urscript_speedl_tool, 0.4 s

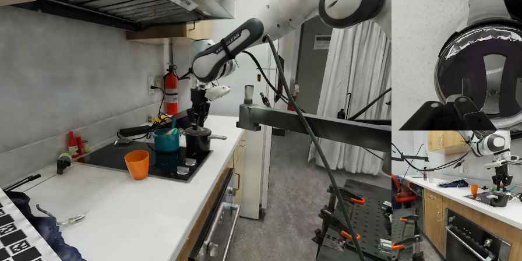R 10 260 950, -3 99 15, -57 10 -81, 45. Camera 371, 0 28 96, 100 0 0

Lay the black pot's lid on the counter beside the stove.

speedl(in_tool([-0.002, -0.003, 0.002, 0.01, 0.00, 0.00]), a=5)
rq_move(244)
